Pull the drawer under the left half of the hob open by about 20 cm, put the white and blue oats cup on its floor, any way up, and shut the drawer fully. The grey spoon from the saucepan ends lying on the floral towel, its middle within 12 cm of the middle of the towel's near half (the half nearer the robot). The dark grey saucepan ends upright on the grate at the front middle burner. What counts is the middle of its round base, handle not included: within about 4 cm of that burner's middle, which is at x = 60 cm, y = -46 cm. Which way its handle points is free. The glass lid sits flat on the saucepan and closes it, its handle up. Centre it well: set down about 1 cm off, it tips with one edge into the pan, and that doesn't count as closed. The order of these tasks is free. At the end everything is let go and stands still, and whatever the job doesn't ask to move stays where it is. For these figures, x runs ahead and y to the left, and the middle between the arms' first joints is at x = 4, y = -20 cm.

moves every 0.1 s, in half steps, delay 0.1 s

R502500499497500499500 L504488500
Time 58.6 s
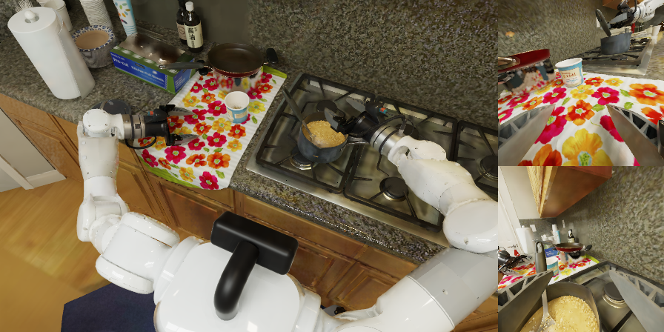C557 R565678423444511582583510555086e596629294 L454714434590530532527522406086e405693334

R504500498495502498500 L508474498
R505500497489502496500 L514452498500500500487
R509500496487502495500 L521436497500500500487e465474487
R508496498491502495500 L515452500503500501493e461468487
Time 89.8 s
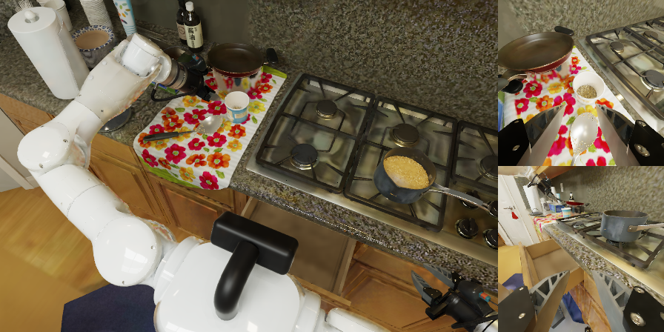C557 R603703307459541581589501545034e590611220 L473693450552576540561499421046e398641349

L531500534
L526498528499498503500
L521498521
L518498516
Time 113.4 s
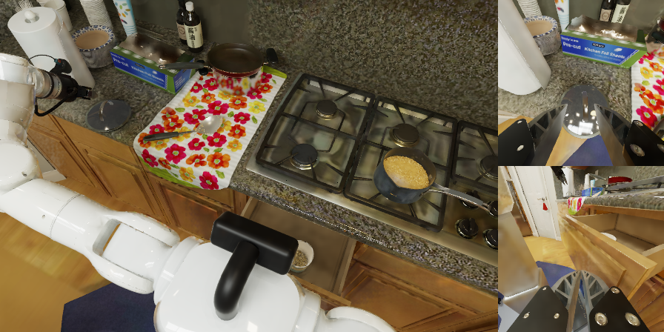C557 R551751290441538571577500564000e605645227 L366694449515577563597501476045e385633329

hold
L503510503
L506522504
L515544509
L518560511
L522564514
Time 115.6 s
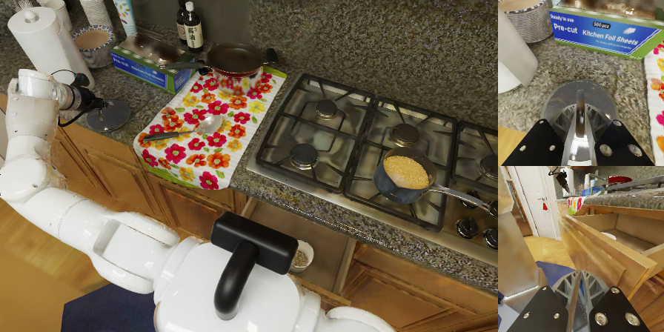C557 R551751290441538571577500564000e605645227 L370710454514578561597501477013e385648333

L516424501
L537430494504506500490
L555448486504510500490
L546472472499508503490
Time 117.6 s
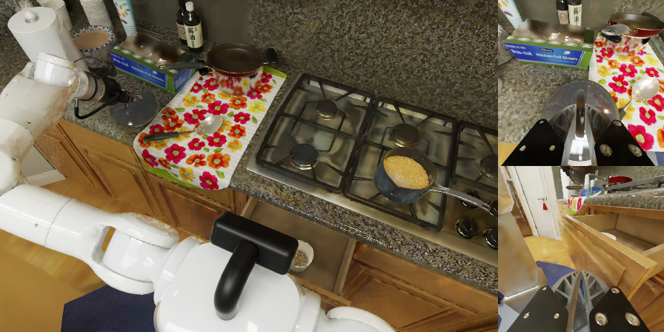C557 R551751290441538571577500564000e605645227 L404692443526577558592499460013e384623320

L501492502e504486500
L499492503e504488500
L497492503
L500492504
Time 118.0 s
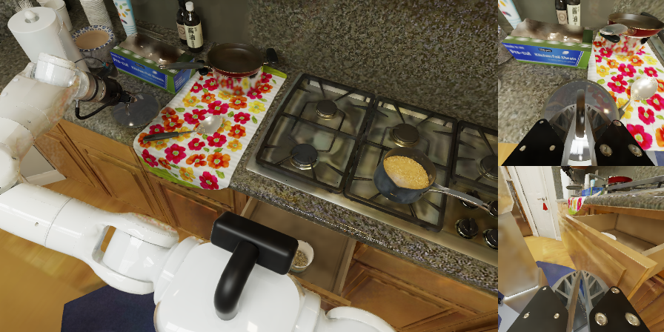C557 R551751290441538571577500564000e605645226 L404692443526577559592499460013e384622320

L499492503
L501494502
L501494502
L499494503
L499492503
L499492503
L499492503
L499492503
R505504511500506500500 L508492498501502502490
R511510524500510500500 L520490495
R518516544501516502500 L540490486500508500490
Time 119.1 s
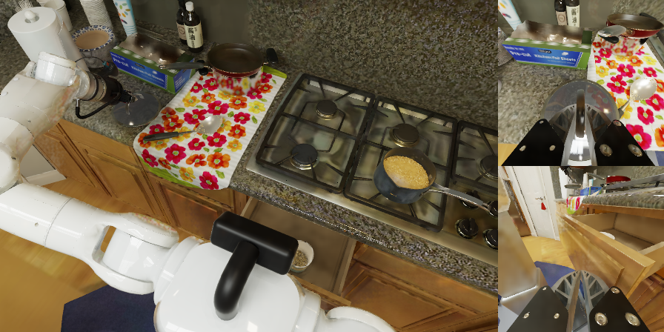C557 R552752292443538573579500561000e605646226 L406692442526577558591500459013e384622319

R526520561503520501500 L556486478502512499490
R518510544502512499500 L538488487502508499490
R525502554504516498500 L537490485500506500490
R528504564503524501500 L552490478500510500490e508476490
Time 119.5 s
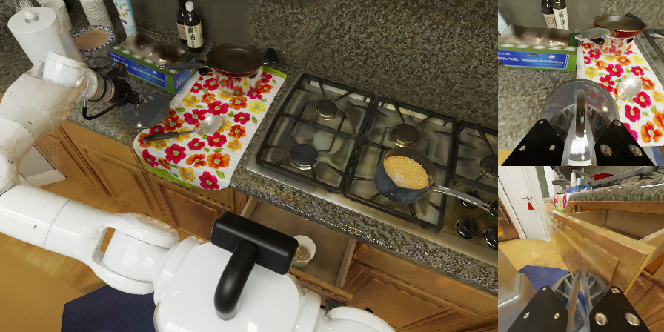C557 R556756300451538578585501553000e605651225 L414690439529577557589500454013e385620317

R528500566504524500500 L561486479502512499490e509474491
R529498568504522500500 L553488477501510502490
R528502571504526500500 L560486477501510502490
R527500569504524500500 L558486478500510500490
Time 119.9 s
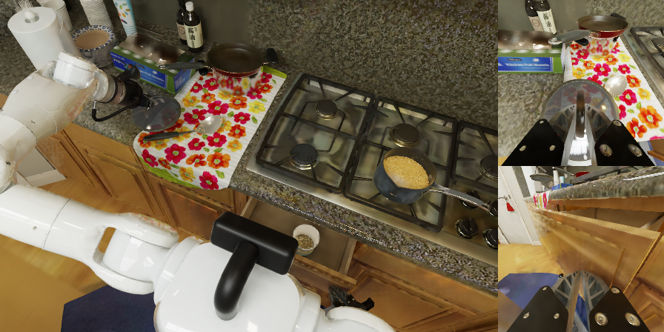C557 R562758313466538586593500537000e604655225 L427688434534577554585500447013e386617316

R527498569504524500500 L556486478500512500490
R528500571504526500500 L562486476500512500490
R527496567505524502500 L558486478502510499490e509480496
R525496563505522502500 L558488478502510499490e512478497
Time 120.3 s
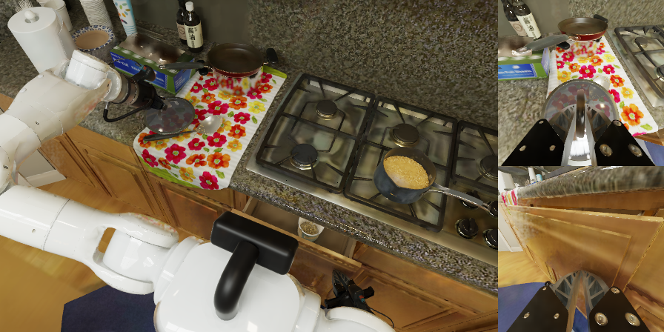C557 R567759325480537591598500521000e603662224 L439686429539576551580499440013e386615315

R526498565504522500500e482546489 L560490477501512502490
R523496560504520500500e482544489 L556490478500512500490
R517494541505516502500 L556490478500510500490
R508500527503510501500 L564490477500510500490
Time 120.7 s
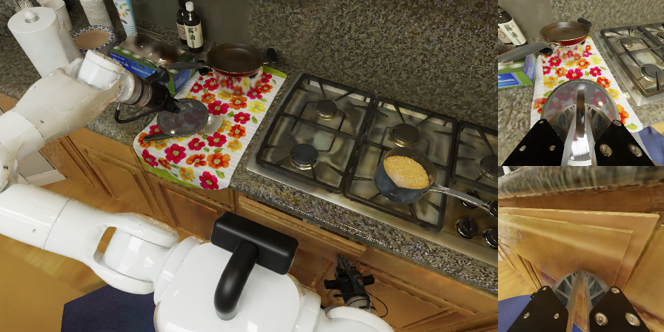C557 R571759335492535593600500508000e600670223 L450684425541577549576501435013e388612316

R511500524502508499500 L562492478500512500490e514482507
R514494525502506499500 L561492479500512500490e518478509
R514494520 L562492478500510500490
R512494516 L558490482500510500490
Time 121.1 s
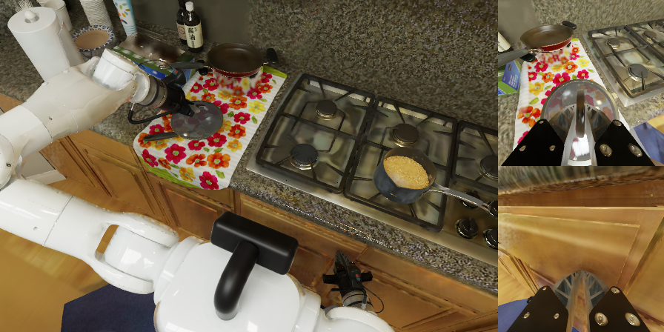C557 R572760338495535593600501505000e599673223 L463682420546577545570500429013e390610318

R510494517 L557494480500510500490
R511494519 L565492479500510500490e520480515
R510494517 L561494479499510498490e522476514
R509492515 L556492483501510502490
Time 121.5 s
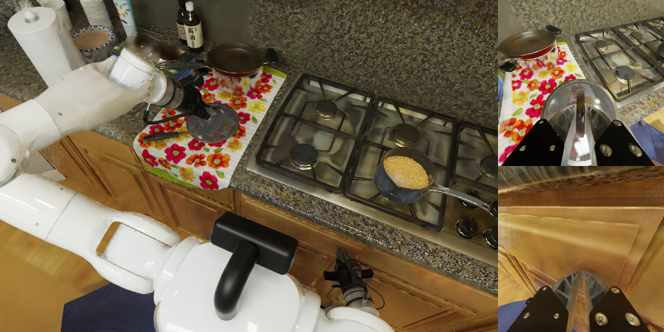C557 R573760340495535594600500505000e599673224 L475680416549577542565500424013e393607321

R511494515 L564494481501512502490
R510494513 L560494481500510500490
R509492514 L559494484500510500490
R509494514 L565492483500510500490
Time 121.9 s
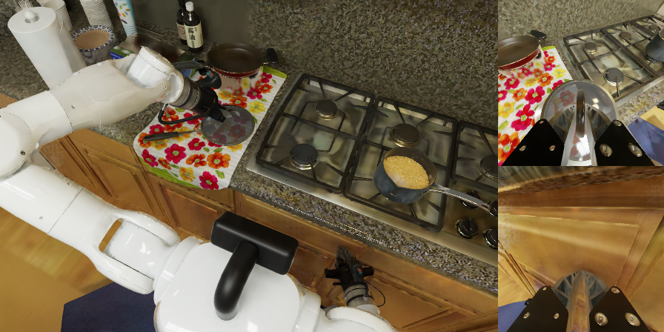C557 R574760342495535593600500505000e599674224 L487679412551577538560500420013e397604324

R509494514 L559492486502510499490
R508494512 L558494487502510499490
R508494512 L565496483500510500490
R507494510 L559494486500508500490
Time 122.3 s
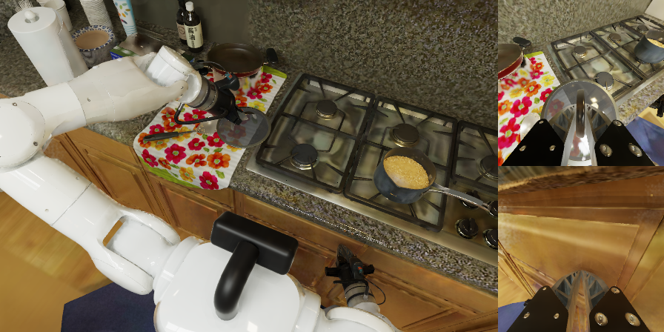C557 R574760343495535594600500505000e599675224 L501678409554577534553499416013e403601329

R506492508 L559492486501508502490
R508492507 L566492485501510502490
R508492507 L559492486502510499490
R510490498 L558494487502510499490
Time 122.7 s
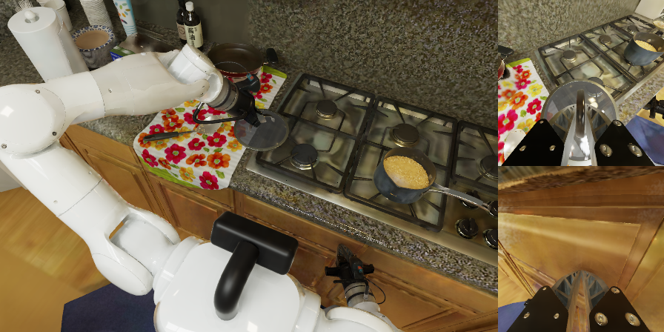C557 R575760343495535594600501505000e599674224 L514677405556577530547500412013e412596333

R512490488 L565494483500510500490
R510492484 L560492483500510500490
R510496465 L561494485500510500490
R511494447 L568494484500510500490
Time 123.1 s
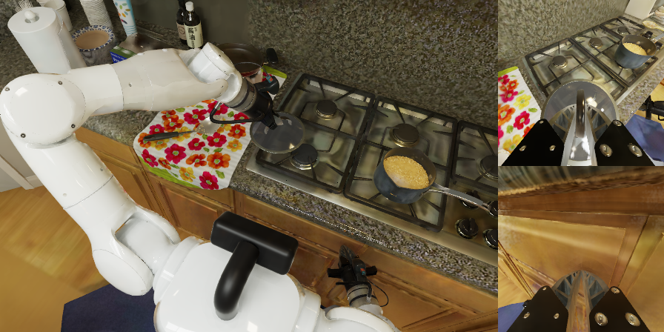C557 R577758339496533594600500504000e600670224 L527676402558577526541500409013e420594336

R510500445 L561492485502510499490
R513490443 L557492485502510499490
R520478438 L561494485500510500490
R523480436 L563494484500510500490
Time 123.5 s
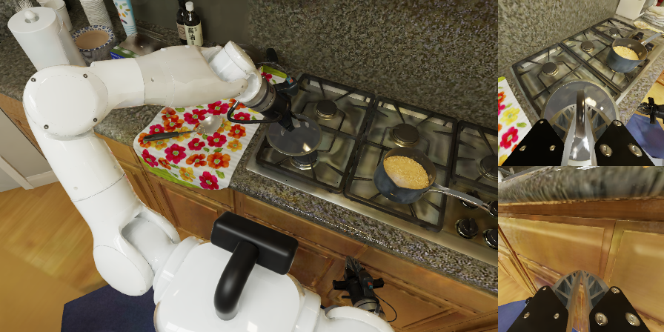C557 R580754327496533594600500504000e603660224 L539675398560577522534500406013e430592339

R528470447497496499500 L563494484500510500490
R533456458 L565492483500510500490
R532452465 L561492485500510500490
R530450469497496499500 L560494483500510500490
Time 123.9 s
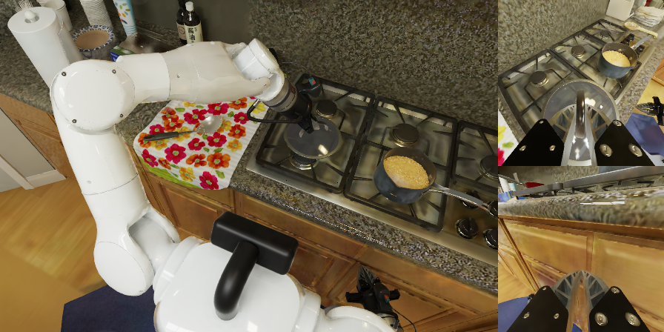C557 R585747320495533594600501506000e605648227 L550673395561577518528500404013e438591341

R535446471 L563496484500510500490
R534446473499496498500 L562494482500510500490
R531448472499494498514 L560494483500508500490
R536446472497494497505 L564494481499508498490
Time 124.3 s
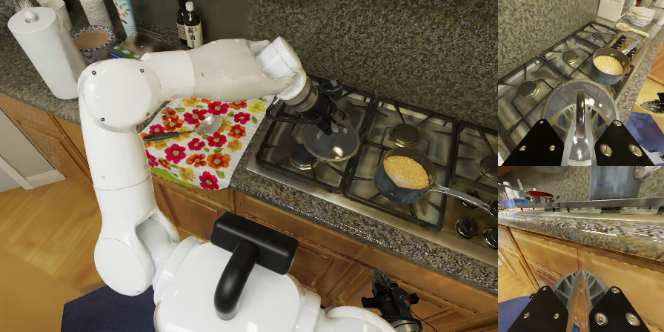C557 R592735314491534593600502509005e604632230 L564672392562577514521500402013e449593344

R541442479 L562496482499510498490e543514513
R544434486503498497504 L560496483500510500490
R545434488504498498509 L563496484502508499490
R548436489503498497505 L562496482502508499490
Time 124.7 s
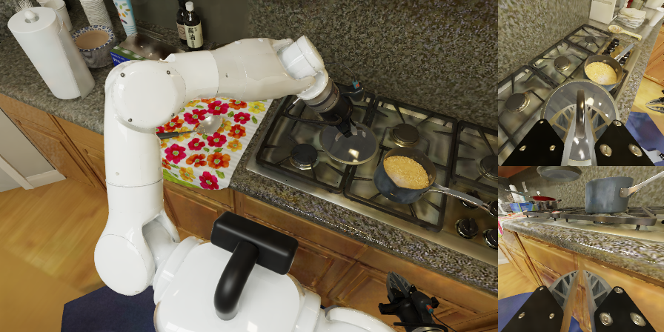C557 R599725311489534593599502511009e600622228 L575672389563577510516500401013e458595345

R549440491500498496517 L562500478500508500490
R549440493500498496516 L567500478500506500490
R546446494500496496508 L561502480500506500490
R542452496501496497519 L562504478500506500490
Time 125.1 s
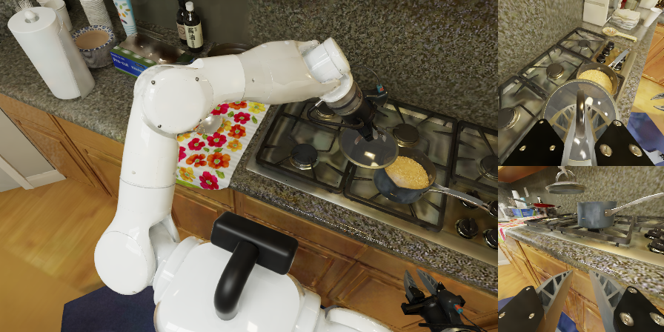C557 R608713309487534593599501513029e595613226 L589672384564577507511500401013e470598345

R542454500501498497519 L565506479500506500490
R536460501501498497509 L560504477
R534460502501498497518e481490478 L558506478500504500490
R537460503501498497518e480492476 L561506479500504500490
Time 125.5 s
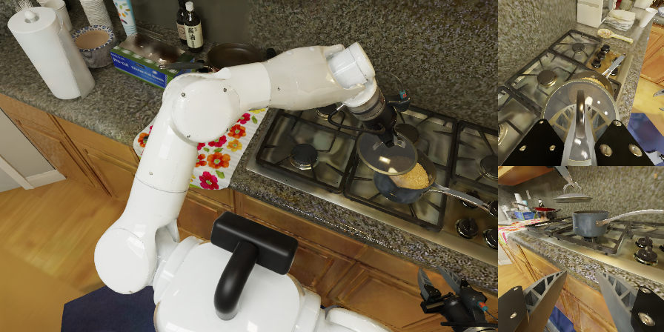C557 R615706309485535593599502515055e592610224 L601673380564577505508500400013e480603344

R536460506503500497510 L557508476
R521476503 L534504487
R518478501499498498518 L526502490501502497490
R522476501499498498517 L528502494
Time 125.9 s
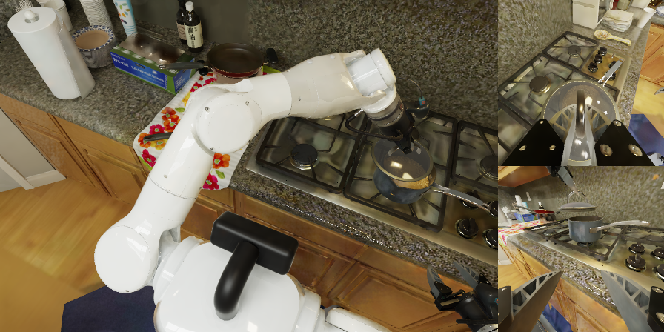C557 R618702309485535593599502516069e590609222 L607674377564577504506500400013e487607342

R526472503501500497509 L531502490500502500490
R519478502 L524502491
R516480501 L520502495
R513484500501500497509 L514502496
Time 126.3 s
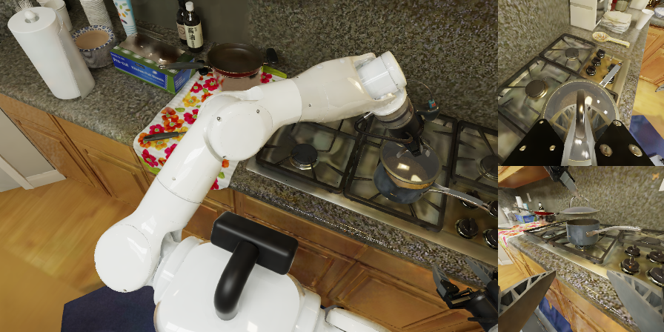C557 R622697309485534593599501516078e590609222 L613675375564577503505500400013e491610341

R513486500501498497509 L513502499500502500490
R513486500500498500505 L511500499
R514486502 L510502502
R508488503 L509500500
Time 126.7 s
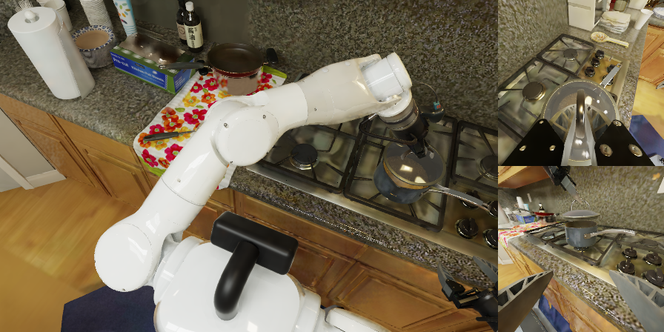C557 R625695309484535592599501517085e589609221 L615675374564577502504500400013e494612340

R503494503 L503502501
R503496501
L498500505
L499496507
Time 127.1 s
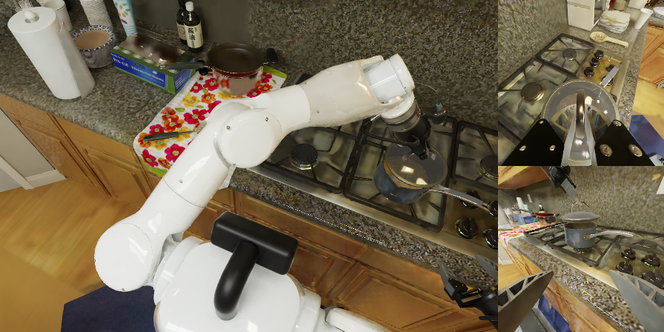C557 R625695309484535592599501517085e589609221 L616676373564577502504499400013e495613340

L499496507
L501498506
L500498504
hold
hold
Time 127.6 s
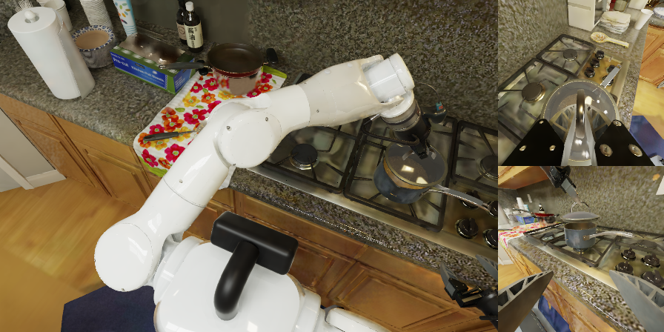C557 R625694310484534593599501517085e589609221 L616675374564577503504500400013e495613340

L500498504
L500498504
L496506506
L495514509
L495516509
L497516508
L496518506
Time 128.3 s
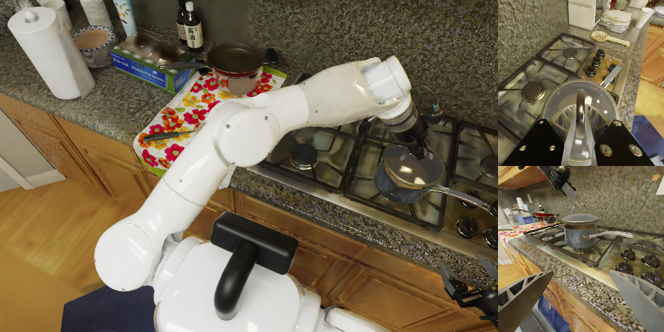C557 R625694310484534593599501517085e589609221 L615678375564577502504500400013e494613341

L497518503
L497516503
L499516503
L499510503500500500528
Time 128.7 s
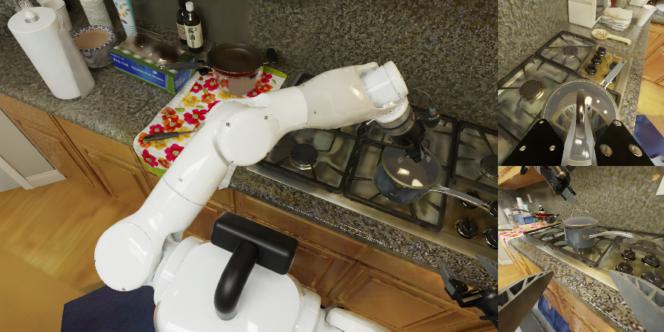C557 R625694310484534593599501517085e589609221 L615681375564577503504500400013e494614342

L498504501500500500528
L498502501500500500521
hold
L498504501
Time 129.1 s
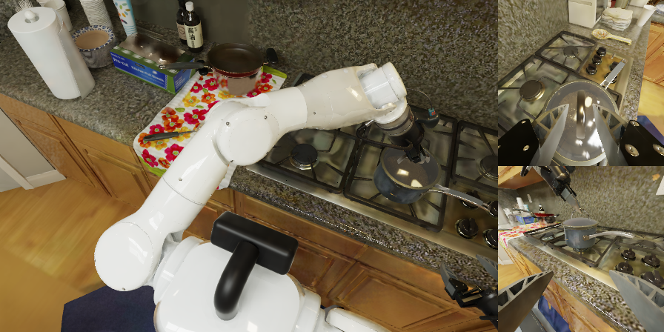C557 R625694310484534593599501517085e589609221 L615681375564576503504500400040e493614342

L498504501
L498504501
L493494499
L488482499
L478460499
L468446497
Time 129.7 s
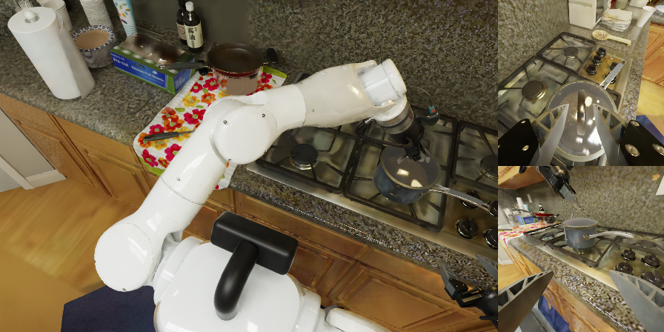C557 R625694310484534593599501517085e589609221 L612675375564577503504500400040e489609342

L450436497e445452506
L434436495e432444505
L433442498
L437452498
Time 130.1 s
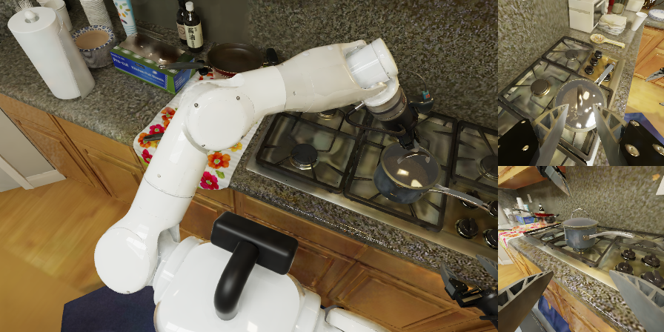C557 R625694310484534593599501517085e589609221 L600662375564576503504501400040e480601342

L454472495
L468480497
L482494495
L494500496e500492491
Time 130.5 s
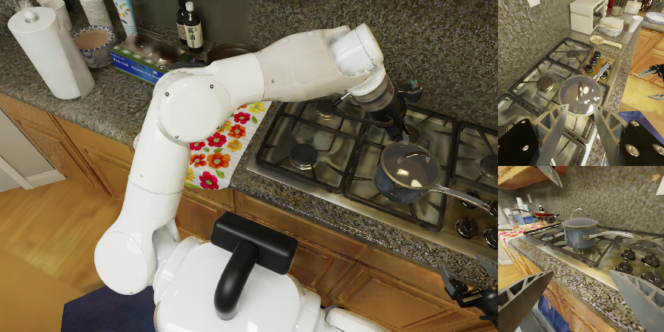C557 R625694310484534593599501517085e589609221 L595658374565576503504501400040e474596341

L498506496e505496491
L497508499
L497506499
L497506499
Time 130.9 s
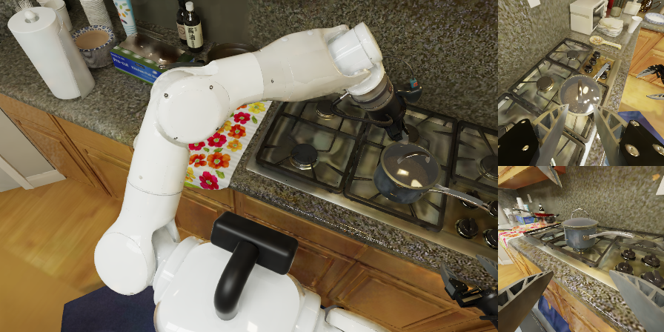C557 R625694310484534593599501517085e589609221 L595658374565576503504500400040e473595340

L497506499
L498506501
L498504501
L498504501
L497506499
L497506499
L497506499
L497506499
L498506501
L498506501
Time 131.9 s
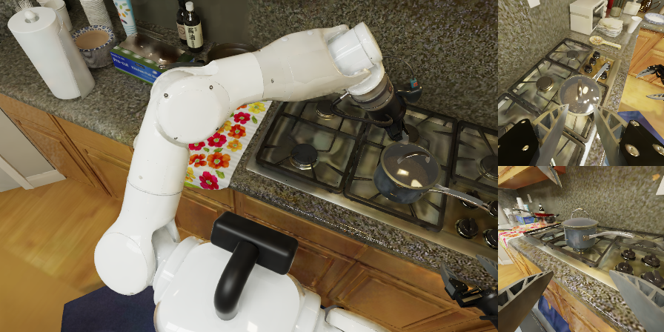C557 R625694310484534593599501517086e589609221 L595658374565576503504500400040e473595340

L498504501
L498504501
L498504501
L498504501
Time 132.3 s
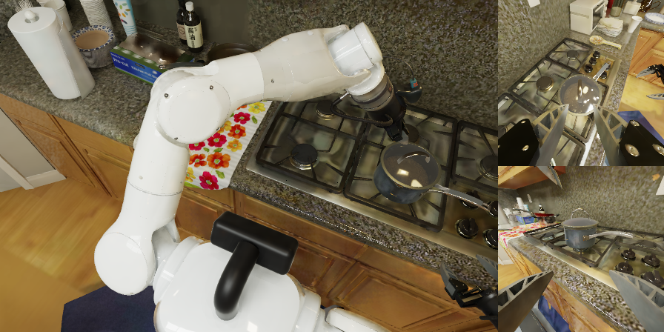C557 R625694310484534593599501517086e589609221 L595658374565576503504500400040e474595340

hold
hold
hold
hold
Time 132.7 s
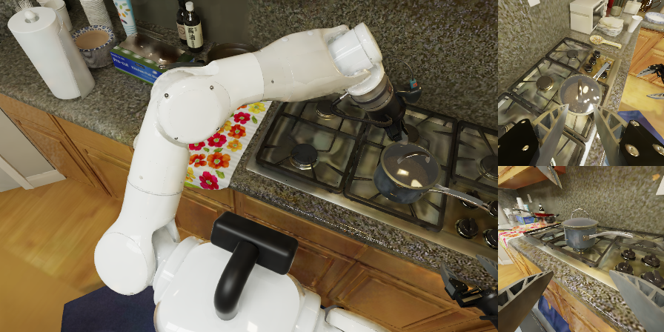C557 R625694310484534593599501517086e589609221 L595659374564577503504500400040e474595340

done
